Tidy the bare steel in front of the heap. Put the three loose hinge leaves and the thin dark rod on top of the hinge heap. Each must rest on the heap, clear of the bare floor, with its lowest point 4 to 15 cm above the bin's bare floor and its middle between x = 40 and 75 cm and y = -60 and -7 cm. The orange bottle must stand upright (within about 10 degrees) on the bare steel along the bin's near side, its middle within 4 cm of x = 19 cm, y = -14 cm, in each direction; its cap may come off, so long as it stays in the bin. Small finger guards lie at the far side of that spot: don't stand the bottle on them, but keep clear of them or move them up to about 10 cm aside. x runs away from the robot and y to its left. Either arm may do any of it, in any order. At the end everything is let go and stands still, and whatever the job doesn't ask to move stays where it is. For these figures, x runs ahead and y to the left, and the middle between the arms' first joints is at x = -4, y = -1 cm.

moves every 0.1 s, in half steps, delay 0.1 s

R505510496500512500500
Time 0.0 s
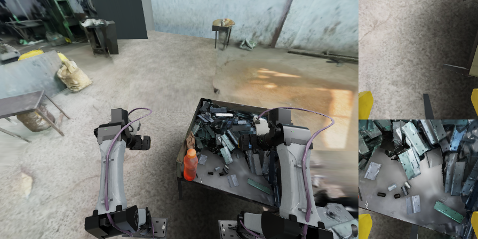C545 R584633345499588548600501499094 L448636349501590543600500499095

R510518494500524500500
R519534488500544500495
R525536488504560498495
R528538489507570497493
R533536491509576496495
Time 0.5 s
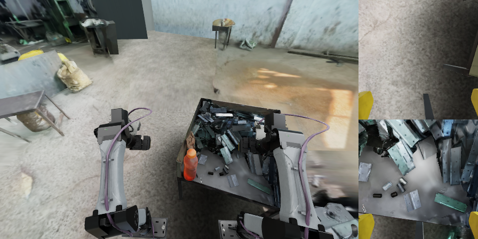C545 R586641341509590543597501477089 L448636349501590543600500499095

R538538493511580495493
R540538492511582495495
R540538492513582495494
R539536490513582495500
R539536489512582493494
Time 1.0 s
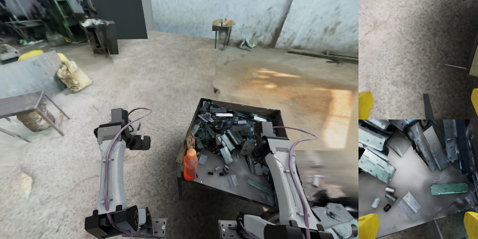C545 R591652338529590533577499436079 L448636349501590543600500499095

R538536487512582493495
R538542487510582492493
R539548484508582493495
R536550483506582493494
R536548481506582493500
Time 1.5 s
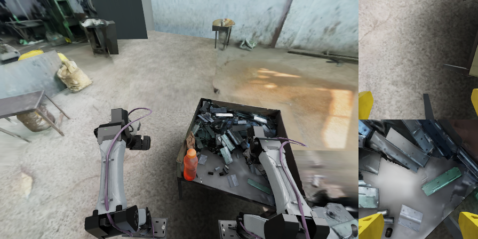C545 R596661335542589517540499408069 L448636349501590543600500499095

R537548479505582491494
R536552472503582492495
R538558467501582491494
R539562464501582491500
R537574463499580492495
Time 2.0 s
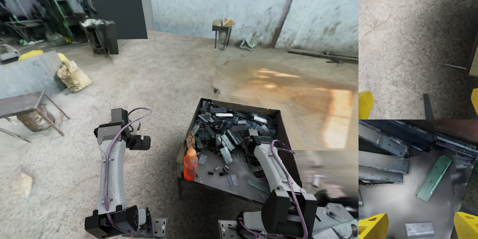C545 R601672333546589496493499400061 L448636349501590543600500499095

R537584463499578492500
R535588469501568491500
R530586473501558491500
R522570480503544490500
R518556486501534493500
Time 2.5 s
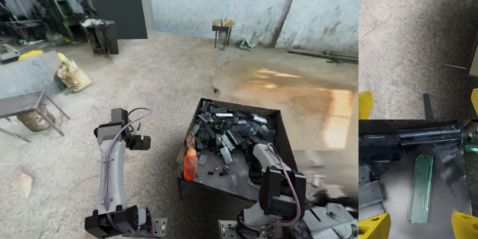C545 R606690328542588477455499411058 L448636349501590543600500499095

R513534490501520493500
R509518490498512494500
R504506488497506497500
R503504486495504498500
R504504483493504499500
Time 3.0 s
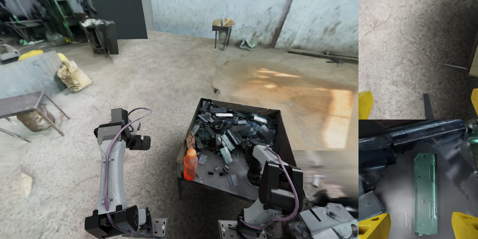C545 R608693329542588477448503415058 L448636349501590543600500499095

R504504483493504499500
R502502484493502499500
R500502485493502499500
R502500488493500499500
R503498490493500499500
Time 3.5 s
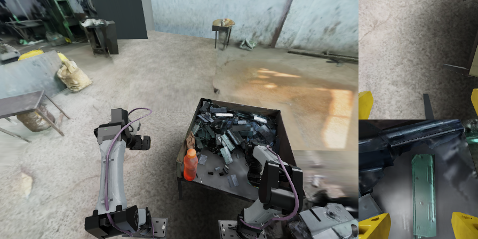C545 R608694328541588475446502416058 L448636349501590543600500499095

R501498493
R501496497
hold
hold
R502498504
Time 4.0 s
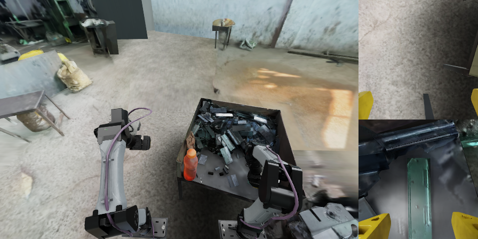C545 R608694326542587473446499416058 L448636349501590543600500499095

R500498504
R500498504
R500498504
R500498504
R500498504
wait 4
R507518495
R516534491
R517550489
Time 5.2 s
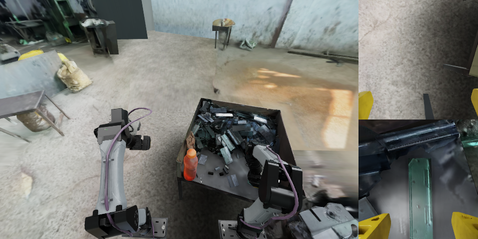C545 R609695327542587473446500416058 L448636349501590543600500499095

R517554489500500500500
R516546496
R512530504
R510526503
R507526501
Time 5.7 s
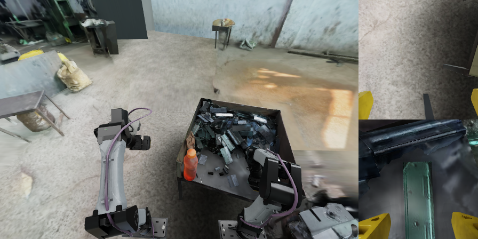C545 R611701325541587473445500417058 L448636349501590543600500499095

R505528496
R505524496
R503522497
R504522498
R503520497
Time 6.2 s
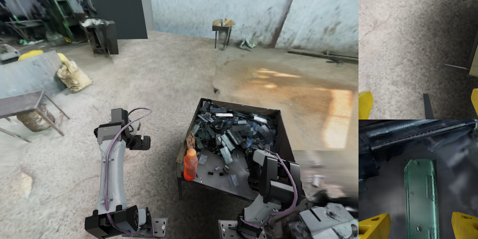C545 R611705325541587473445500417058 L448636349501590543600500499095

R502520495
R502518495
R502514495500498500460
R502512495500498500460
R501510493500498500461
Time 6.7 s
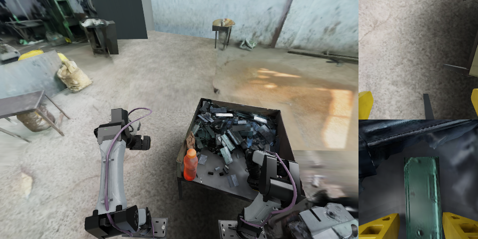C545 R611706325542587473445501417033 L448636349501590543600500499095

R501510493498498501469
R501510493498498501469
R500510494498500501469
R498510494
R498510494
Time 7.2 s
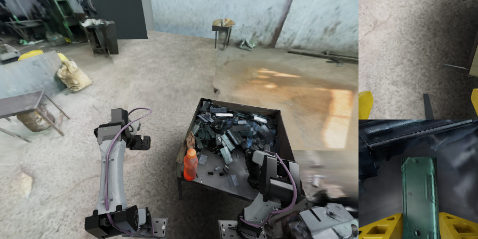C545 R612706325543586473446501416033 L448636349501590543600500499095

R498510494
R498510494
R498510494
R498510494
R498510494
R498510494
R498510494
R498510494
R498510494
R498510494
R498510494
R498494494
R498478494
R496446502501494502490
R493414509500488500490
R487376542502468499490
R482356566501450497490
R471368583497430497490
R467386587492420497490
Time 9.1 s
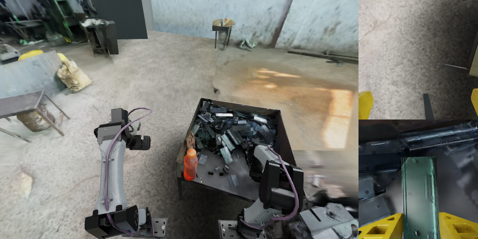C545 R610688335547587485463504407033 L448636349501590543600500499095

R463414595490408496490
R461430611490398497490
R459446627494390496490
R457454643496386495490
R451464656500384496490
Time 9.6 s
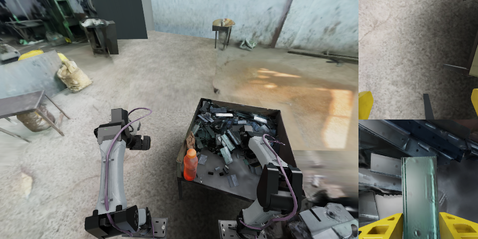C545 R603677353550586508521497402033 L448636349501590543600500499095

R446464665505384496490
R444460670511392495490
R442454675516398496490
R436452677522410495490
R434450676524420496490
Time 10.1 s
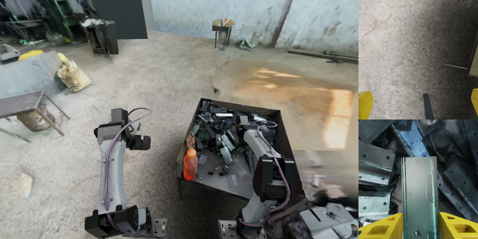C545 R596676379538586533574493433033 L448636349501590543600500499095

R432448672528434499490
R432446672530446501490
R437450658531460502490
R441456641529470503490
R449478614523480504490
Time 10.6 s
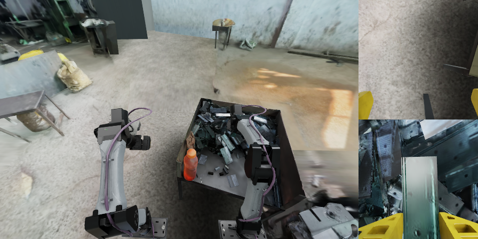C545 R588673407527582550590497456033 L448636349501590543600500499095

R457494595519484505490
R467506572515488505490
R470508560513490505490
R473498550513492505490
R475486549515494505490
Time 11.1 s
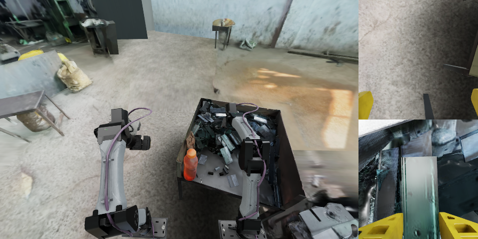C545 R586681415525583549591496460033 L448636349501590543600500499095

R473478546517494504490
R474482541515494505490
R473484535515494505490
R475486534515494505490
R475486534513494505516
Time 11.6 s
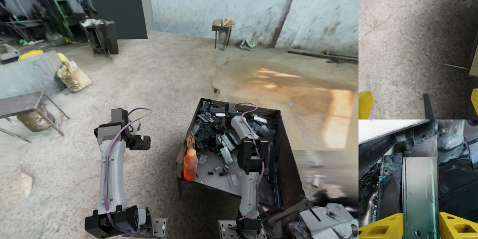C545 R586681417525583550591496460033 L448636349501590543600500499095

R475486534513494505516
R475486534513494505515
R473486530513494505500
R475486528513494505500
R478484524511494506500
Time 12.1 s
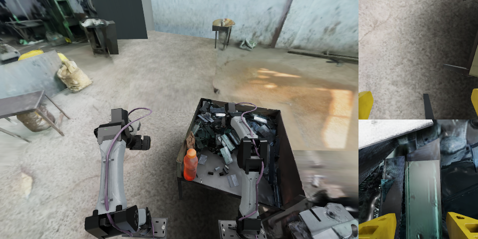C545 R585682419525582552592497460047 L448636349501590543600500499095

R484484519510496504500
R491484515508498503500
R494488511507498501500
R494488511507498501500
R495490509
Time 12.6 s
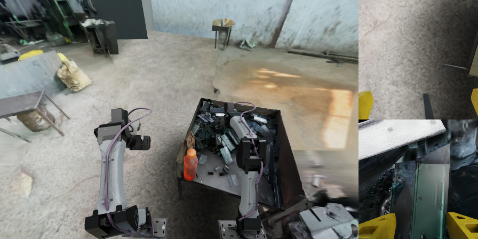C545 R584681420524581553592499461048 L448636349501590543600500499095

R495490509
R495492509
R495492509
R494492507
R493494505
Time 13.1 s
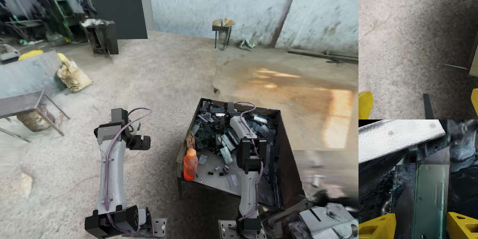C545 R584680420524581554592499461048 L448636349501590543600500499095

R493494505
R493496505
R493496505
R493496503
R494496502
R494496502
R494496502
R494496502
R494498502
R494498500
R494498500
R494498500
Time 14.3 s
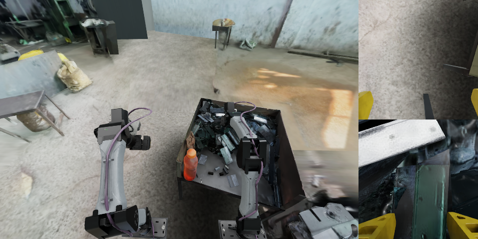C545 R584680421524580555592499461048 L448636349501590543600500499095

R494498500
R494498500
R490476487
R485454474
R480442430497492503500
R477436386494486502500
R486464344487482499508
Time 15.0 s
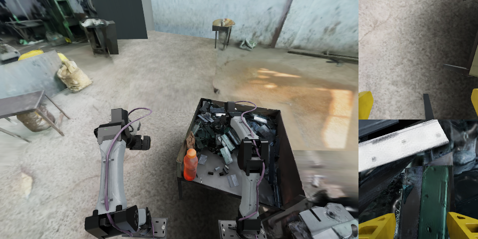C545 R577674416515578560594506468048 L448636349501590543600500499095

R517494329482486492508
R534524330478488489510
R540542333475486486506
R543546331475486486508
R545542330477486486506
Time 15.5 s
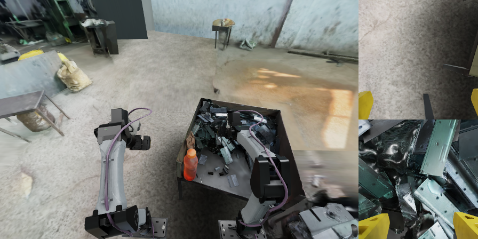C545 R572673387503580560598508485063 L448636349501590543600500499095

R541538330477486486508
R538540329477486486506
R534550329475486486507
R532562325472486485505
R530580326471488486500
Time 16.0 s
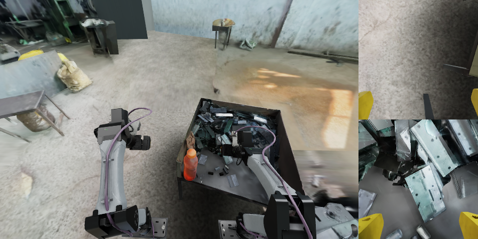C545 R573676360495579561600507500074 L448636349501590543600500499095

R528598326466490486500
R527604344465496488500
R526602364465498488500
R526588388468502489500
R525576403468504489500
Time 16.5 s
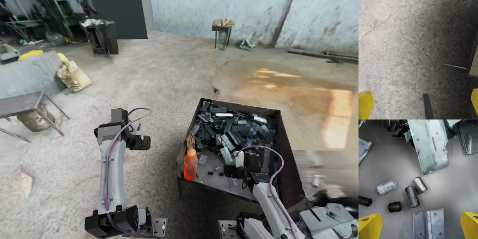C545 R573687339491580560599505509075 L448636349501590543600500499095

R525558425470506491500
R524546438468510491500
R525542444468512491500
R525540444468512491500
R527540446468512491500
